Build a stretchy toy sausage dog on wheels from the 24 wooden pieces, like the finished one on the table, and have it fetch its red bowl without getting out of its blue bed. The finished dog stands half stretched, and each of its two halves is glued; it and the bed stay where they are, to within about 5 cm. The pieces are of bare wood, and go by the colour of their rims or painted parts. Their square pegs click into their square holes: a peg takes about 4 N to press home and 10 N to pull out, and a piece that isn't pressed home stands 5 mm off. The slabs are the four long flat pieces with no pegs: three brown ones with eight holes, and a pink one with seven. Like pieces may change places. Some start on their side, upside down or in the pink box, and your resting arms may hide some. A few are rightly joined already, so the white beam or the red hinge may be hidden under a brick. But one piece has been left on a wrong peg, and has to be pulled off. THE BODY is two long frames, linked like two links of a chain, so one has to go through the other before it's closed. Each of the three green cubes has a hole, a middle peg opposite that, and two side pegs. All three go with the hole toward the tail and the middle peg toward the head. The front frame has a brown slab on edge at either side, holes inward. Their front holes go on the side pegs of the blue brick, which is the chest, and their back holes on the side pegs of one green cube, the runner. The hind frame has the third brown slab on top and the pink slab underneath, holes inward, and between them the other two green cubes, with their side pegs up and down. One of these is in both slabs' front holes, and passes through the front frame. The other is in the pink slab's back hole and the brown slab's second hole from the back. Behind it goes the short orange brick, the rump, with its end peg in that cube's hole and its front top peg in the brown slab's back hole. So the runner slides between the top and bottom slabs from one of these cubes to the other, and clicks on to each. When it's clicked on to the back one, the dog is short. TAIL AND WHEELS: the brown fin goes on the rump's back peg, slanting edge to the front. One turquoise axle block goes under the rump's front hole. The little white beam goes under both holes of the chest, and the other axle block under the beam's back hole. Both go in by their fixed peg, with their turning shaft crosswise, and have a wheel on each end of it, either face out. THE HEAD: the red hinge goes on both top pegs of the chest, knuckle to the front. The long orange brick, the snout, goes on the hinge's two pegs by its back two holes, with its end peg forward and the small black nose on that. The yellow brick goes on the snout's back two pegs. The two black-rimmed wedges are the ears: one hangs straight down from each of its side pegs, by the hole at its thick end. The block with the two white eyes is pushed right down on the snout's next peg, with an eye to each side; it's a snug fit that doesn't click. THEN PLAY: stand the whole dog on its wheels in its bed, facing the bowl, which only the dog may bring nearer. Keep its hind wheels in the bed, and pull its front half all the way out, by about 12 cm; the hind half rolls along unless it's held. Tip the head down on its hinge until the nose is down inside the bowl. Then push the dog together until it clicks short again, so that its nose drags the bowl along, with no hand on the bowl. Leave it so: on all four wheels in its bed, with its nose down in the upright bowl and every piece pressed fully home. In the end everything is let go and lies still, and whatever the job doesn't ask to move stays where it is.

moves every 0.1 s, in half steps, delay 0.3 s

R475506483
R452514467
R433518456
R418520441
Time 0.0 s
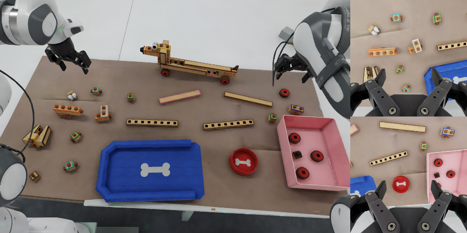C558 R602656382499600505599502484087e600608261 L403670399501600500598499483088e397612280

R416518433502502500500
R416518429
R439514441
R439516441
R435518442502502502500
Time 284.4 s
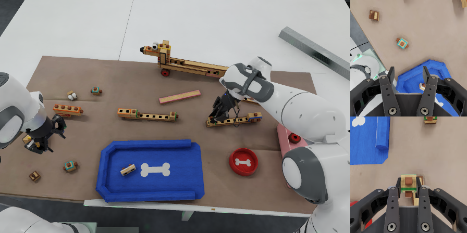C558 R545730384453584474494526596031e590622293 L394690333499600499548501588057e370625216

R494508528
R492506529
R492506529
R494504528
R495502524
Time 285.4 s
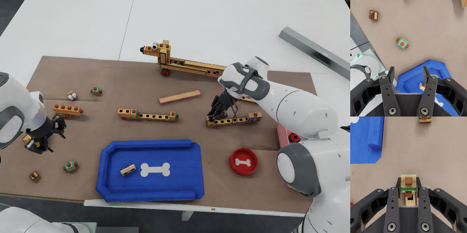C558 R544734388452584474492525597031e589625297 L394690333499600499548501588057e370625216

R504496494
R504496494
R504496494
R502496494
R502496494
R502496494
R502496494
R502496494
R502498494
R502500494
R502502496
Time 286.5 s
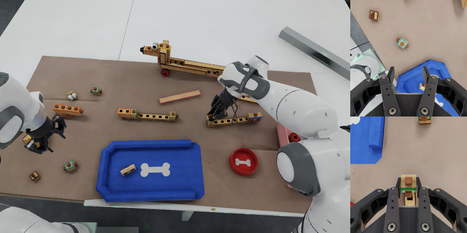C558 R544733388452584474491525596031e589626298 L394690333499600499548501588057e370625216

hold
hold
hold
hold
hold
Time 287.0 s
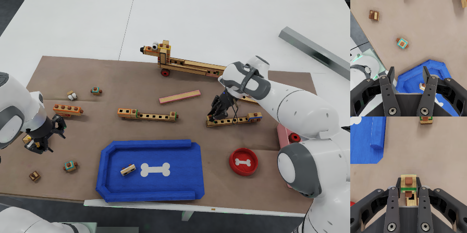C558 R544733387452584473491526596031e589625297 L394690333499600499548501588057e370625216

R498498502
R498494504
R498494504
R498496502
R498502502
R498508502
R498510502
R498514502
R498514502
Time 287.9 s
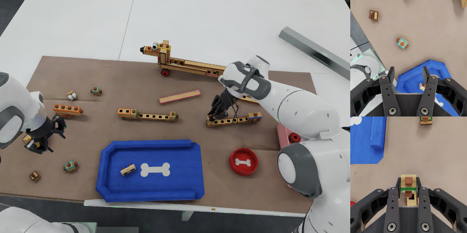C558 R544732387452584474491525596031e589625297 L394690333499600499548501588057e370625216

R498516504
R498516506
R496516506
R496516506
R496516508
R496516508
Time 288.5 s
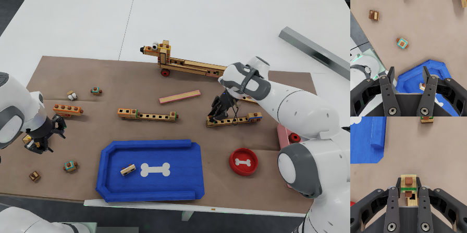C558 R544733387452584473492526596031e589625297 L394690333499600499548501588057e370625216

R494514508
R494514508
R494514508
R494514508
R494514508
R494514508
R496514506
R496512506
R498510506
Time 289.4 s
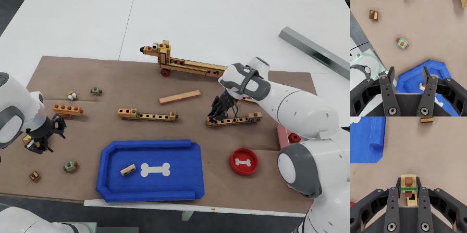C558 R544734387452584474492525596031e589625297 L394690333499600499548501588057e370625216

R498506506
R492506504
R486506505
R480506503
R476506501
R478506507
R483506513
R489506515
R489506519
R489506523
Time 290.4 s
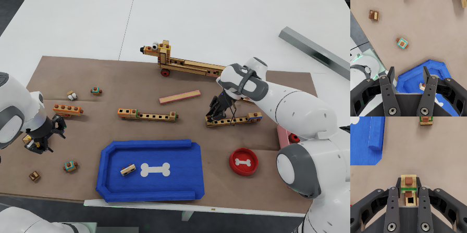C558 R542734387452584475491524597031e588625297 L394690333499600499548501588057e370625216

R491506521
R489504517
R489504515
R491504513
R491504511
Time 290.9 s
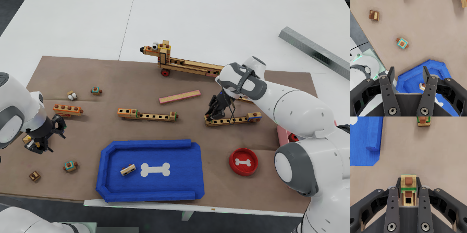C558 R541734389452584475490524597031e588626298 L394690333499600499548501588057e370625216

R493504510
R493504510
R492504508
R494504506
R494504506
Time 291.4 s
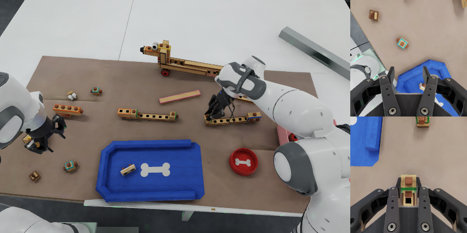C558 R541734390452584474490524597031e588627299 L394690333499600499548501588057e370625216

R494504506
R498504504502502508490
R502504500509502516490
R506504498515502523490
R514506491520500527490
R517506485519500523490
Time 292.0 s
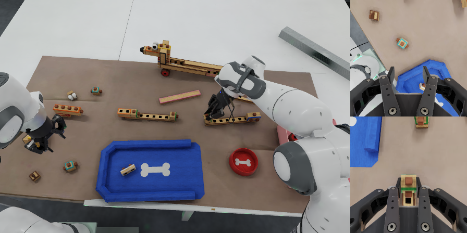C558 R540734390452584475490524597031e588627299 L394690333499600499548501588057e370625216

R517508483519500519490
R517508481519500515490
R515508481517500513490
R515508481517500511490
R515508481515500511490
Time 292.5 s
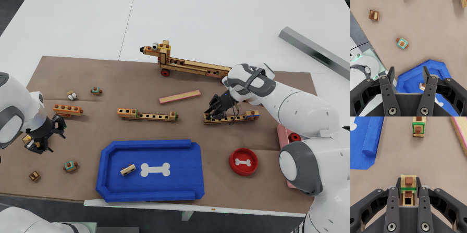C558 R540734391437576483488512599031e591625298 L394690333499600499548501588057e370625216

R515508481513500509490
R515506481513500509490
R515506481512500507490
R513506481510500507490
R513504481508500504490
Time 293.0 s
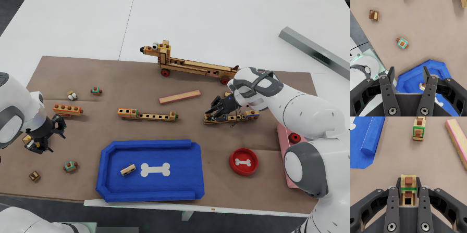C558 R541735391430571489488503599031e593624296 L394690333499600499548501588057e370625216

R511502481
R511500481
R509498483
R509498483
R509498483
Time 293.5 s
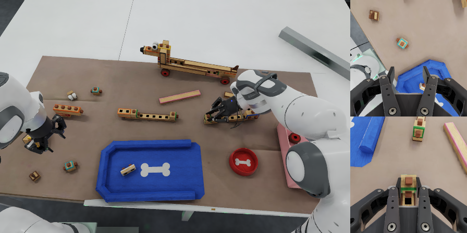C558 R542736391427568492488499599031e594624296 L394690333499600499548501588057e370625216

R509498483
R509498483
R505502488504500502490
R504508492504500504490
R502512496506500504490
R504518492504500504490
R505524488504500504490
R507526488
R507532486500500498490
R507538484496498494490
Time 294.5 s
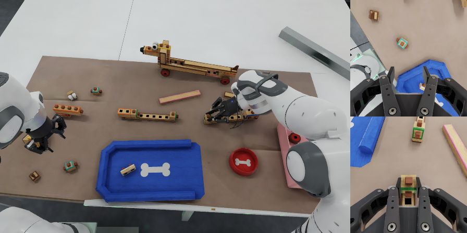C558 R542736391426567493488497599031e594624296 L394690333500600499548501588057e370625216

R507538484496498492490
R507542484491498486490
R507546484487498483490
R507550484485498479490
R507552482483496475490
R507552482485496479490
R507552480487494483490
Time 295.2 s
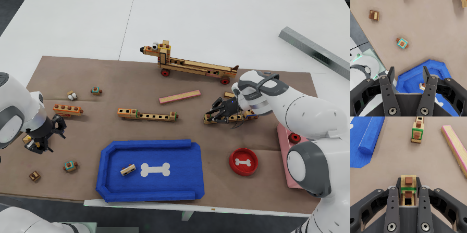C558 R541736391425566494490497599031e594624296 L394690333500600499548501588057e370625216

R507552480489494485490
R507552480491494484490
R507552480491494486490
R507552480491494486490
R507552480491494486490
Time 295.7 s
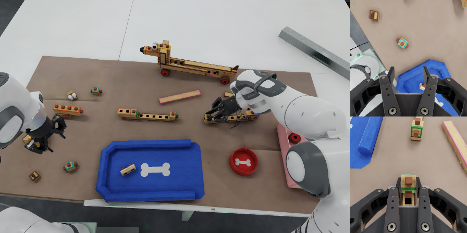C558 R541736391428569493491501600031e594624296 L394690333500600499548501588057e370625216

R507552480491494486490
R503526490496498492490
R498500502500500500490
R498500502500500500518
R498500502500500500518
R498500502500500500518
R498500502500500500513
R498494502
R498490502
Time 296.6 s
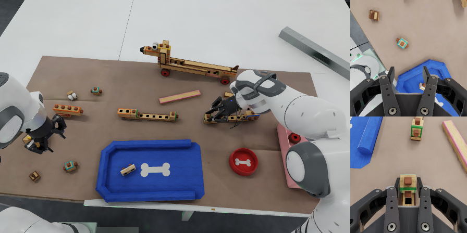C558 R542736391428569493491501600042e594624296 L394690333500600499548501588057e370625216

R498488502
R500490502
R500492498
R502494498
R502496496
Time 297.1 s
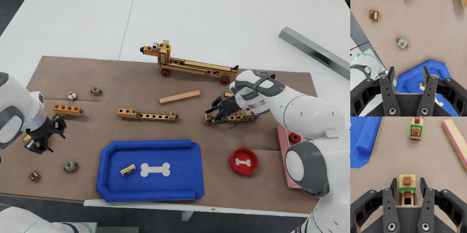C558 R541737391428569493491501600049e594624297 L394690333500600499548501588057e370625216

R502496496
R512480497 L529506512500496494500
R520464497 L555510523499494490500
R526452497 L570514532499492490500
R536440500498502494506 L579522542497488490500
R546434501497504486506 L585528547493484490500
R552430501495506480506 L589530553492484492500
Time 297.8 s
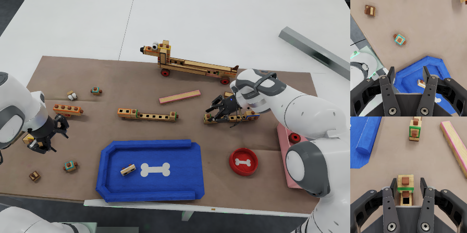C558 R541736392428569493491500600049e594624296 L397690333503600500548499588057e370625216

R542448496495504482500 L565526544492486496500
R546462501495504478500 L565522546494486496500
R557476509494506472500 L571520548494486496500
R565482518494508466500 L583520551494484494500
R551486515495506474500 L563518544494486498500
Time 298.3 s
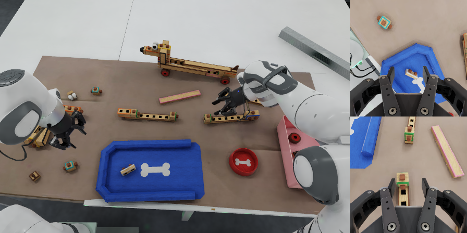C558 R548723395430572497495500600055e596620291 L413693338513599499543495590057e370621224

R555490523496508472500 L567520546494486496500
R564498528494508470500 L573522550494486496500
R576502536494510466500 L585524553494484492500
R558504531496508472500 L565522544494488496500
R560508535496508472500 L569526546494486498500
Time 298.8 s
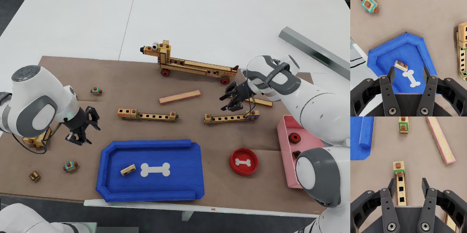C558 R557719399440580498499502600055e596619290 L426695344521598498538494592057e372617232

R564514540494510468500 L573526550494486496500
R577518550494512464500 L587526553494484494500
R559518543496508472500 L567526544494488496500
R561518547496508472500 L569528548494488496500
R567518546494508468500 L575530550494486496500
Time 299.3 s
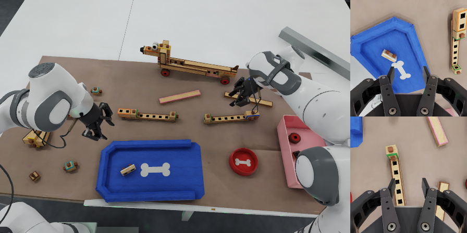C558 R568718404452588500506503600055e596620290 L439696349528596498532493594057e376613240

R579516552494510464500 L587530555494484494500
R561514543494508470500 L569530544494486498500
R563514542494508470500 L573532546494488496500
R567518542494510468500 L577534550494486494500
R577518546494512464500 L587534553494486492500
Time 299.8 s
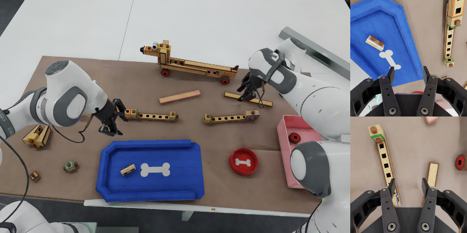C558 R579718412465594502512502599055e596623295 L452698355535594498527492596057e381611249

R560516537494508470500 L569534546496488498500
R558524537494508470500 L571536548494488498500
R558530537494510468500 L579536550494486496500
R564538538494512464500 L589536553494484492500
R552532531494508470500 L571536546496488496500
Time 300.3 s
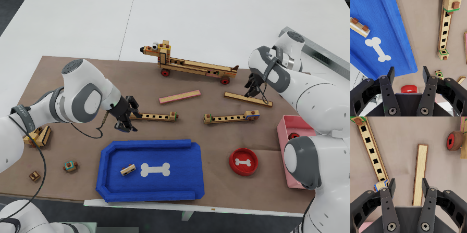C558 R589720418479598503518501598055e595627300 L465700360542591498522492597057e387609257

R537544524495506474500 L573540546494488496500
R529556518495504476500 L579542550494488496500
R527568514495506476500 L591542553494486492500
R523554513497504480500 L573540546496490496500
R521536513499502482500 L575544548496490496500
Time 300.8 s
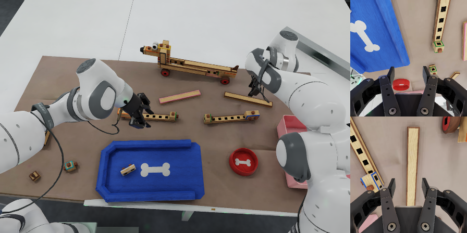C558 R596725423490600501523501597055e593631305 L477702366548588499515493599057e394609265

R519514513501500486500 L579544550496490496500
R519502511501500486500 L589546553496488492500
R519498509501502488500 L573544544496492496500
R516500507501502488500 L575548548498492496500
R512502505499500490500 L581550549498492494500
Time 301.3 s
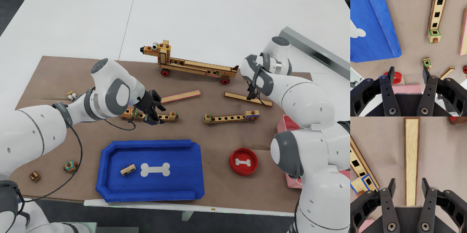C558 R597733423494600500525502597055e592635308 L490703372554584500508495599057e402610272

R506504506500500492500 L591550555498490492500
R504506504 L573548544498492494500
R502504502 L575554546498492494500
L579556550498492494500
L589556553498490492500
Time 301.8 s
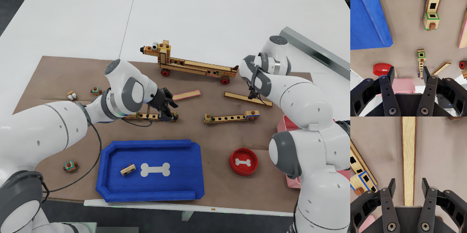C558 R599733424500600500525500597055e591635308 L504705377560580502502496600057e411613278

L571554544498494494500
L573568544498492494500
L571576544498492492500
L573580546498490492500
L562576540498492494500
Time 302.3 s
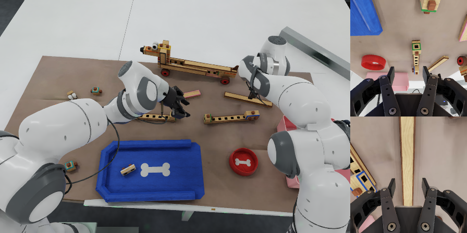C558 R599733425501600500526500597055e591636308 L517707383565576504497498600057e419617284

L550580535498494496500
L536578528
L525576525
L521572521500498500500
L517566519
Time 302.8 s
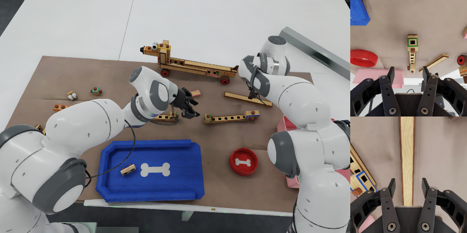C558 R599733425501600500526500597055e591636308 L527713387569572506492500600057e426622289

L515564517498498500500
L513562515
L513562517498498500500
L513562517
L511560515
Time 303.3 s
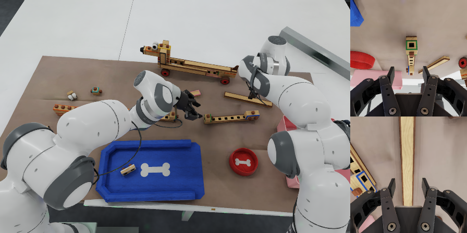C558 R599733425501600500526500597055e591636308 L530718388570571506491500600057e430625292

L509556514
L507550514
L505546514
L505546512
L505542512
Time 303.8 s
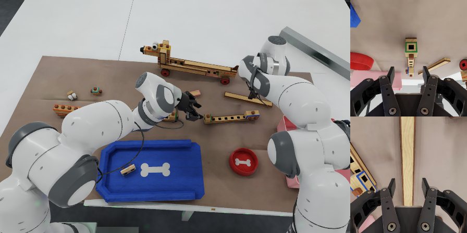C558 R599733424501600500526500597055e591636308 L531721389571570506491500600057e431626294

L505530510
L504514506
hold
L500492498
L498490496
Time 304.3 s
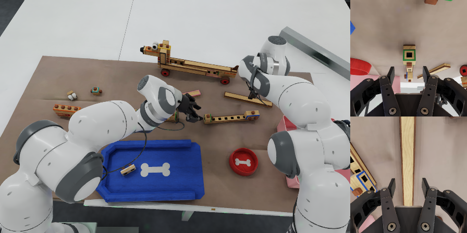C558 R599733424501600500526500597055e591636308 L532727390570571506490501600057e433629296

L496494494
L496496494
L496496494
L496496494
L496496494
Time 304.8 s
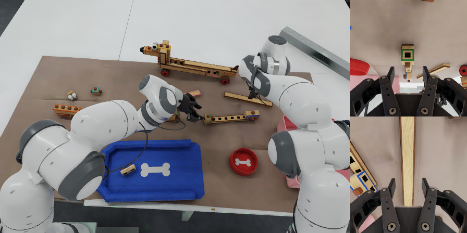C558 R599733424500600500526500597055e591636308 L533727391570571507490500600057e433629297

L496496494
L494498492
L494500492
L494502492
L496502494
L498500496
hold
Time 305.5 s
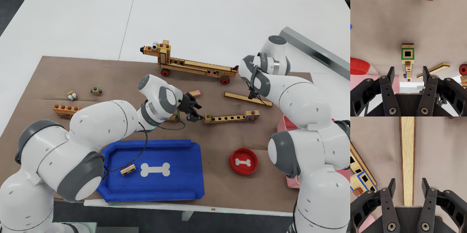C558 R599733424500600500526500597055e591636308 L532726391570571507490500600057e433629297

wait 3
R500522500 L516526501
R500540500 L528544502500498500500
R500542502 L530548504
R502544508 L533558510
R503542512 L533558516
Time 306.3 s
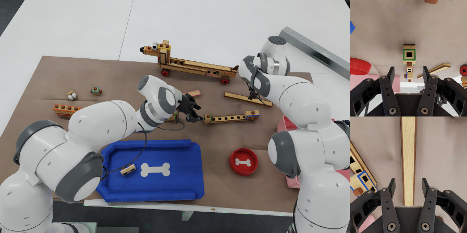C558 R599733424500600500526500597055e591636308 L532727390570571506490501600057e433629296

R503542516 L535552522
R503534518 L531538524
R503532520 L532532526
R501530520 L532528526
R501530520 L529528524
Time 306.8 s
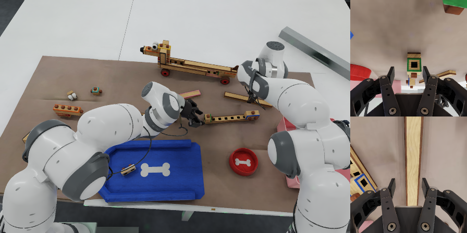C558 R599739422500600499526501597055e591636309 L535735388570571506490502599057e436632298

R501530520 L529528522
R503526520 L527530522
R503522520 L527530522
R503518520 L527530522
R501516520 L525524523
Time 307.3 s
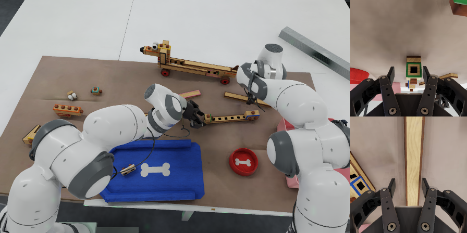C558 R599742422500600499526501597055e590637309 L537738388570571506490502599057e438634300

R501514518 L523520523
R499510514 L521516523
R497504512 L519512521
R497498510500500502492 L517512521504498498490
R496496508500500504492 L517512519504498498490
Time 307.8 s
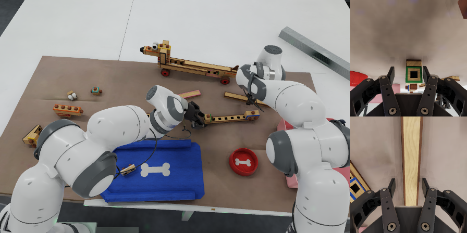C558 R600744423501600500526500597055e590638310 L539740388570571506490502599057e439636301

R498496504500500504492 L515514517502500498490
L511512513
R500500494 L507506510
R498500494 L502500504
R498500494 L498494500
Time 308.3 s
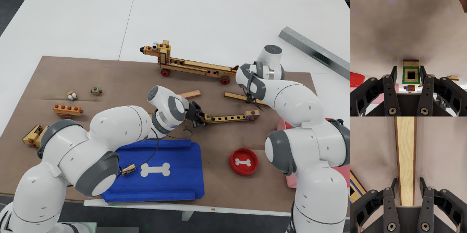C558 R599744425500600501526499597047e590639311 L540742390570571507489501599047e440638302

R498500496 L496494498
L494494496
L494496496
L496496494
R500498498500500500460 L498496492500500500460
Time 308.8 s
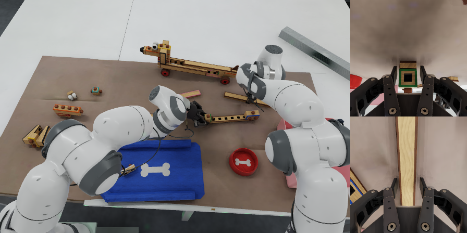C558 R600745425499600500526500597047e591639311 L541743392571571507489500599047e441639303

R500498498500500500460 L498496492500500500460
R500498498500500500460 L498496492500500500460
R500498498500500500468 L496496492500500500468
R500498498500500500468 L496496494500500500468
R500498498500500500468 L496496494500500502468
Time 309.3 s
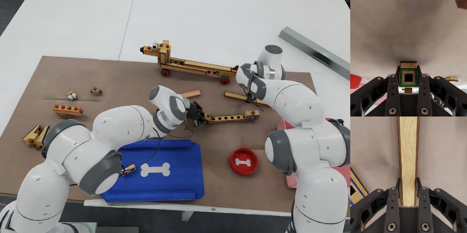C558 R599745425499600500526500597032e591639311 L541743392571570508489500599032e441639303

L496496494
L498496496
hold
hold
hold
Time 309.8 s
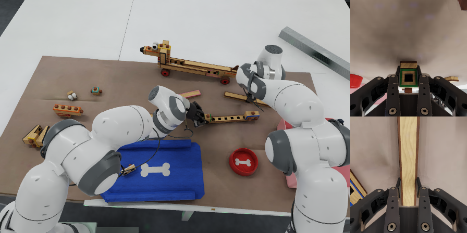C558 R599745425499600500526500597031e591639311 L541742391571570507489500599032e441639303

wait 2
L500504502
L498504502
L498504502
L498504502
L498504502
hold
